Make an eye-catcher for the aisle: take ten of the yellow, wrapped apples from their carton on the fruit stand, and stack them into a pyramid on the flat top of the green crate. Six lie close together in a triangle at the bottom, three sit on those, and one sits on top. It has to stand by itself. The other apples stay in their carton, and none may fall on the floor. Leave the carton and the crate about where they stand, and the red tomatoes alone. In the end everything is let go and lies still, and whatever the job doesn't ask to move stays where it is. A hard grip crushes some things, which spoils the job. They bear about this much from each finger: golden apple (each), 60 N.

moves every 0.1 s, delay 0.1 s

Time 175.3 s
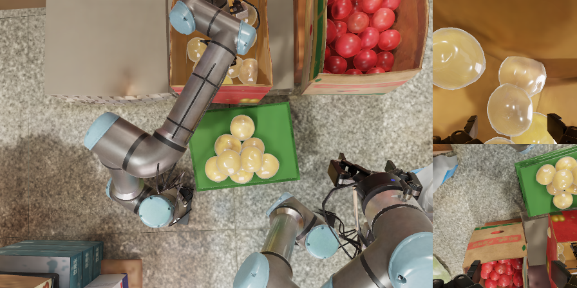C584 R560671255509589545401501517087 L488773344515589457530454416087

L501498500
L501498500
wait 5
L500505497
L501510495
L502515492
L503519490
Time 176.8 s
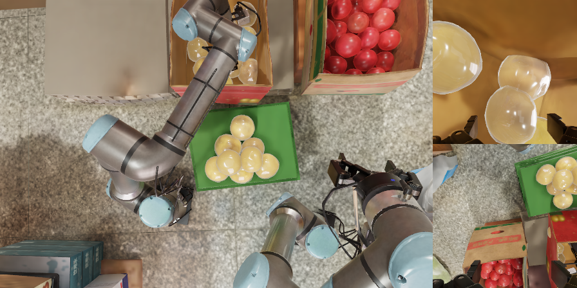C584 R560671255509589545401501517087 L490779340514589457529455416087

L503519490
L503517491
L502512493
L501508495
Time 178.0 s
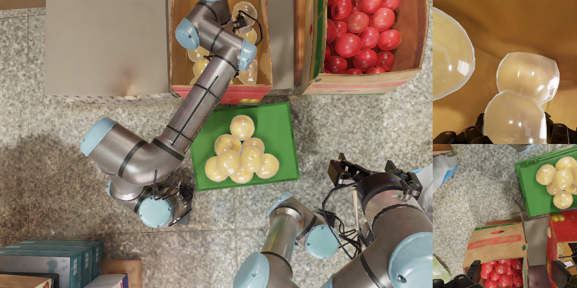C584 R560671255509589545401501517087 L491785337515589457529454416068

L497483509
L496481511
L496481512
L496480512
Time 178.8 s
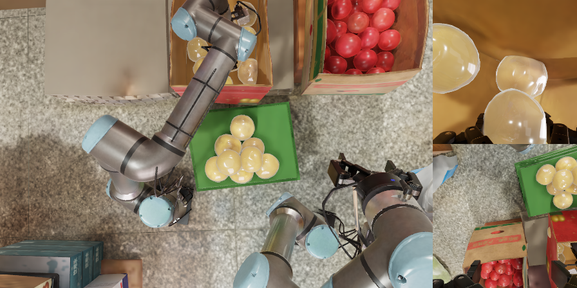C584 R560671255509589545401501517087 L489775342515589457529454416068

L498495505
L499499503
L499500502
hold
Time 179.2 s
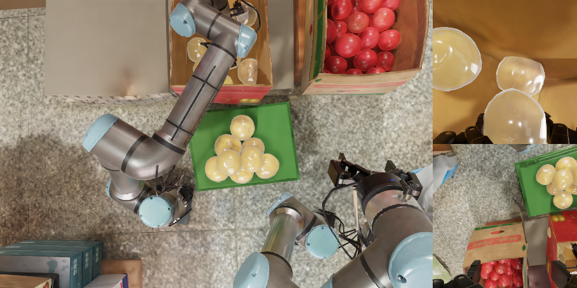C584 R560671255509589545401501517087 L489774342515589457529454416068

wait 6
L501491498503502499490
L502466491511507497490
L501430481522515494490
L499389466535524491490
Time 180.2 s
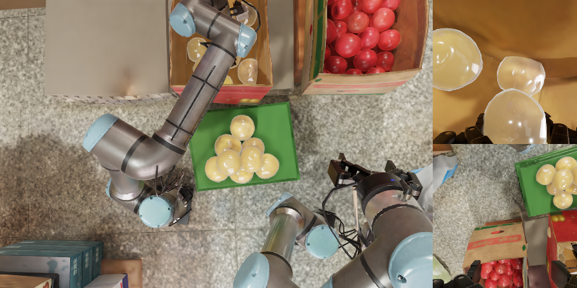C584 R560671255509589545401501517087 L489770342515591460526458413068

L498402470531521492490
L491378458538526491490
L482361447544529490490
L483386455536523491490
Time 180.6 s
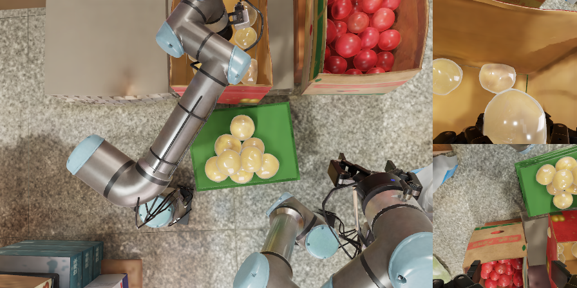C584 R560671255509589545401501517087 L488743334516598485505484401068

L473374446541525490490
L477409459530517493490
L470403453533518492490
L466408452532516493490
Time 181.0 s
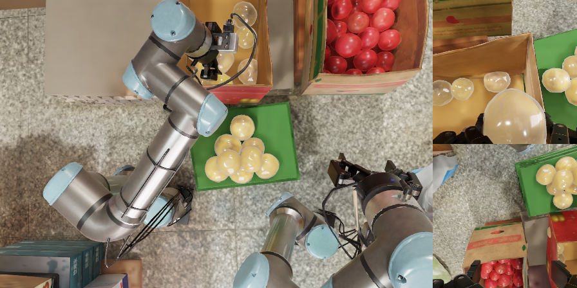C584 R560671255509589545401501517087 L483716323523597512486515402068

L468420457527514493490
L475442468520510495490
L483464480512506497490
L491481489507503498490
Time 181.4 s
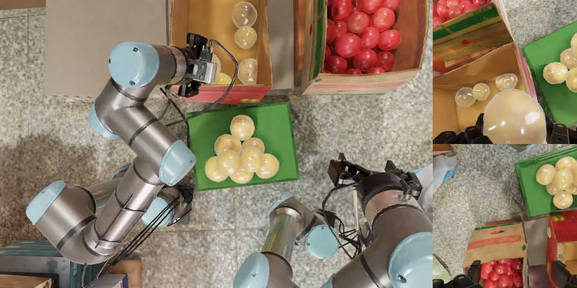C584 R560671255509589545401501517087 L476698313530591528477536409068

L495490494503501499490
L498495497
L499497498
L499499499
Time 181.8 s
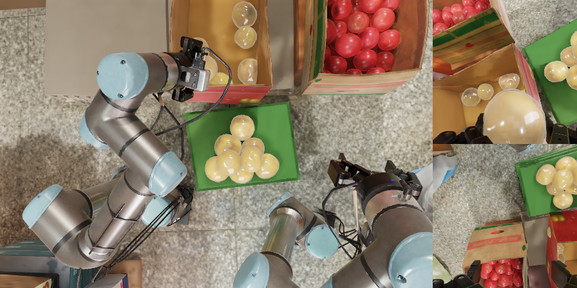C584 R560671255509589545401501517087 L475696312531590530476538411068

hold
hold
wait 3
L507510497500504502490
L522534487498514507490
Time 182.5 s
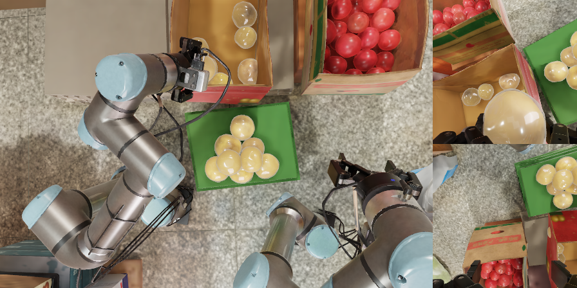C584 R560671255509589545401501517087 L474696312531590531477538411068

L542569471496529515490
L559607449494545522490
L551594454495540519490
L553616437494550523490
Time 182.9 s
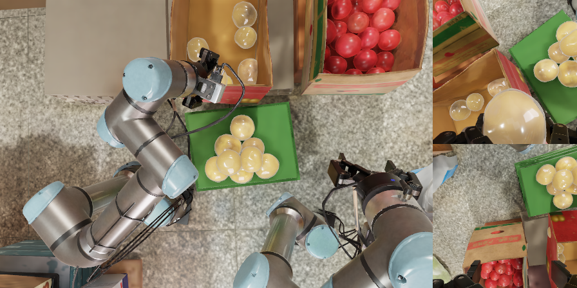C584 R560671255509589545401501517087 L485713305526594520451531419068

L537587451495538517490
L535604436494546520490
L528613427493550522490
L521592439495541518490
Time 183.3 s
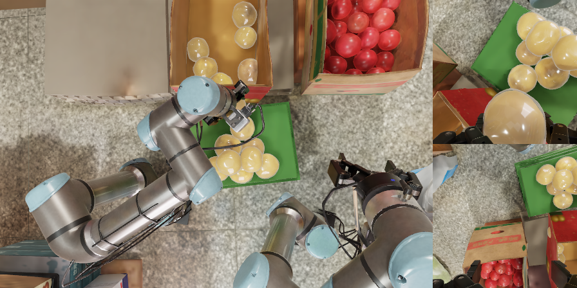C584 R560671255509589545401501517087 L494737291515599508421517441068

L514590438495541517490
L507571450496533514490
L503550465497523510490
L501532477498515506490
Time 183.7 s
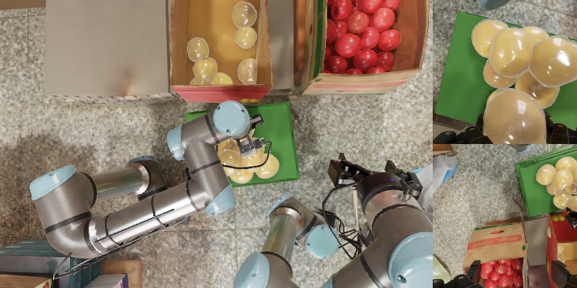C584 R560671255509589545401501517087 L498758277503600501405503469068

L500517488499508503490
L500508494499504502490
L500503497
L500501498
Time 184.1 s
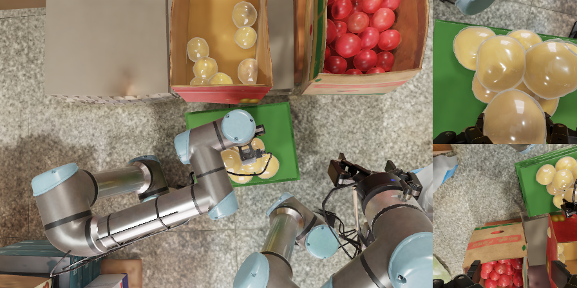C584 R560671255509589545401501517087 L498762274500600500403500475068

hold
hold
hold
hold
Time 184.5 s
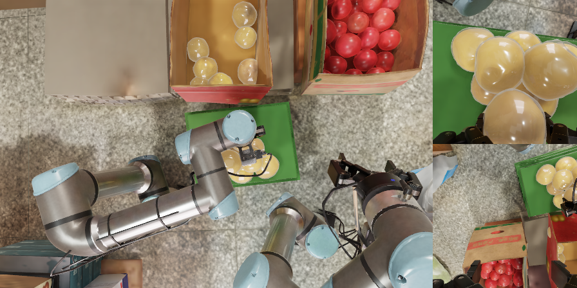C584 R560671255509589545401501517087 L498762274500600500403499475068

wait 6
L500506501
L500512501
L500518500
L500521500
L500520500
L500518500
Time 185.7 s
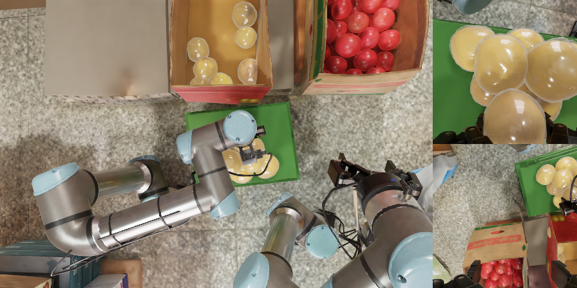C584 R560671255509589545401501517087 L498766274500600500403499475068

L500514500
L499510500
L499506499500500500514
L499504499500500500511
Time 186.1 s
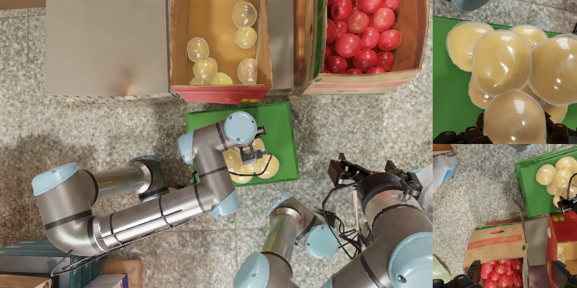C584 R560671255509589545401501517087 L498769274500600500403499475068

L499502499500500500511
L499502500500500500511
L500497500500500500510
L500492500
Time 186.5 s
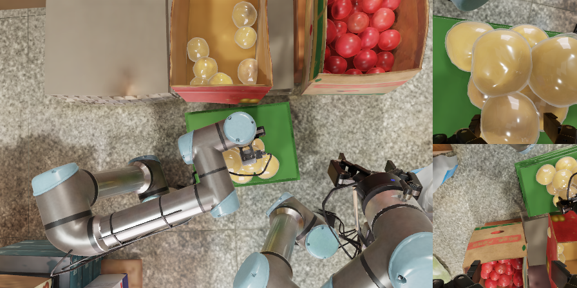C584 R560671255509589545401501517087 L498770274500600500403500475078

L500485500
L500480500
L500477500
L500480500
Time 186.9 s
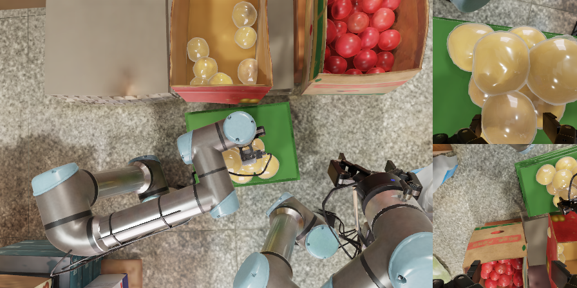C584 R560671255509589545401501517087 L498766274500600500403500475078

L500480500500500500508
L500479500500500500508
L500478500500500500508
L501476500500500500508
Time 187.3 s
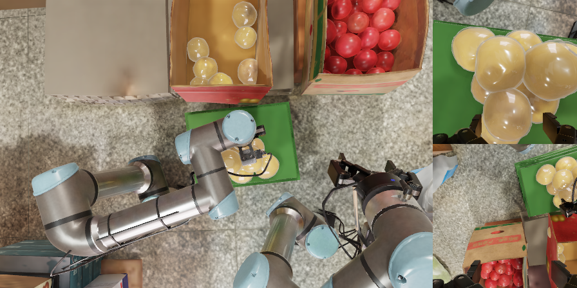C584 R560671255509589545401501517087 L498761274500600500403500475085

L501482500
L501487500
L501492500
L500496500
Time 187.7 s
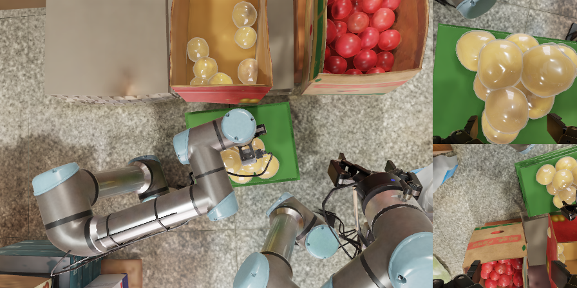C584 R560671255509589545401501517087 L498757274500600500403500475087

L500498500
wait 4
L503494506501500499500
L508478521502501497500
L514456544503501493500
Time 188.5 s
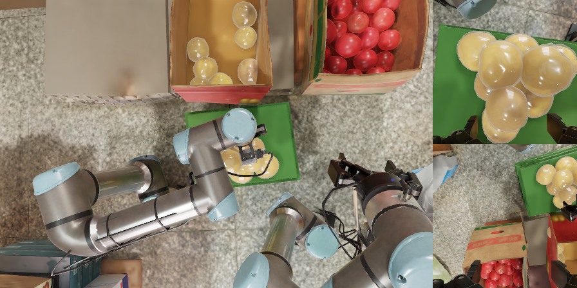C584 R560671255509589545401501517087 L498756274500600500403500475087

L517432569506501490500
L515414592508501488500
L510428578507501490500
L503423587509501490500
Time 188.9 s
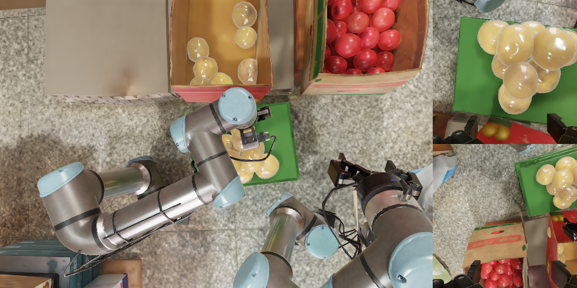C584 R560671255509589545401501517087 L503740291509600504403509476087

L496425589510501490500
L490428588510501491500
L489440575509500493500
L490459552506500495500
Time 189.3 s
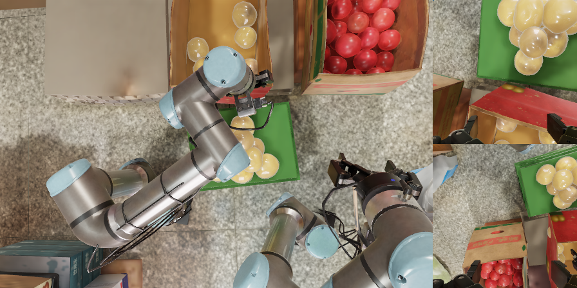C584 R560671255509589545401501517087 L502723311516598512404519478087

L493475532504500497500
L496487517
L497494508
L499498504
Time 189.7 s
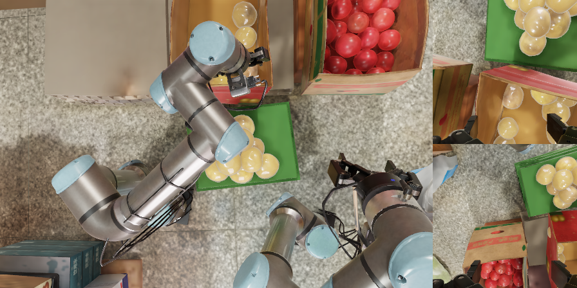C584 R560671255509589545401501517087 L501717319519597515405522479087

L499499501
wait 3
L495519509498498506500
L479563529492494519500
L452618551484490537500
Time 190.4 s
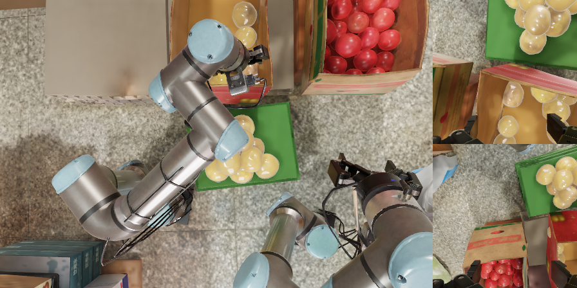C584 R560671255509589545401501517087 L500718320517597515404520478087

L454610547485491535500
L461587535488493527500
L443603536484493534500
L428614535480493539500
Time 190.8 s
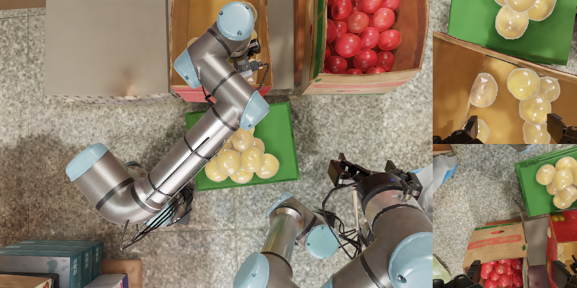C584 R560671255509589545401501517087 L490743331489599503405491471087

L436596529482495534500
L440584523483496530500
L459555514489497520500
L474534508493499513500
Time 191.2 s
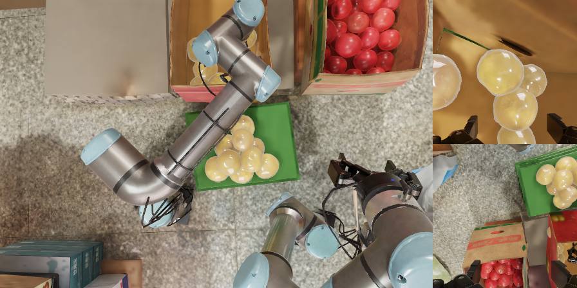C584 R560671255509589545401501517087 L475766338463592488413461470087

L485519504496499507500
L492509501498500504500
L496505500
L498503500
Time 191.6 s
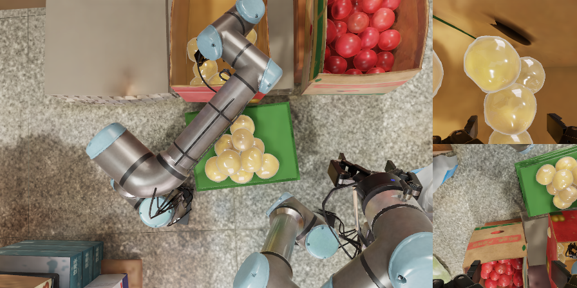C584 R560671255509589545401501517087 L472770339458589485416455471087

L499502500
hold
hold
hold
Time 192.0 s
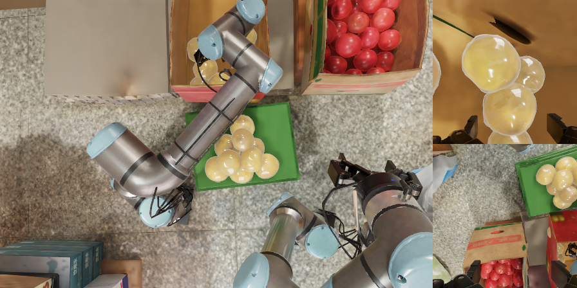C584 R560671255509589545401501517087 L471771339457589485416454471087

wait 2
L498504499
L495510497
L493515497
L491517496
L491514497
L491515496
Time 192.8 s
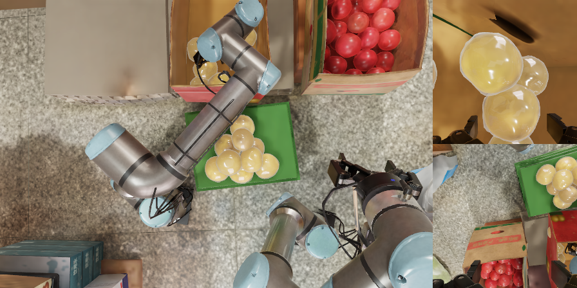C584 R560671255509589545401501517087 L470775339457589485416454471087

L491516496
L490518496
L490519496
L491515497
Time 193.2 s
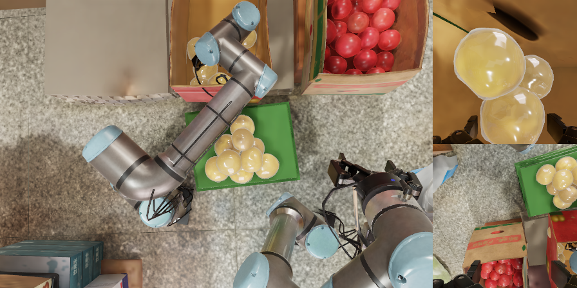C584 R560671255509589545401501517087 L468779338457589485416454471087

L492513497
L493512498
L495508499
L496505499
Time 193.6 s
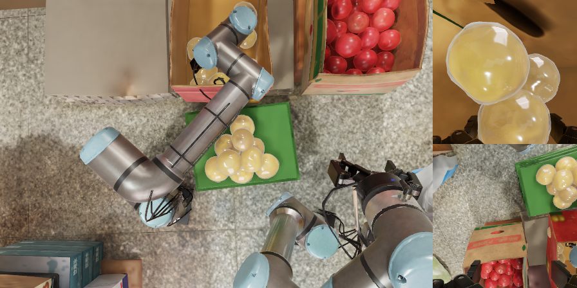C584 R560671255509589545401501517087 L466783337457589485416454471087

L497502500500500499460
L498500500500500499460
L499499500500500500460
hold
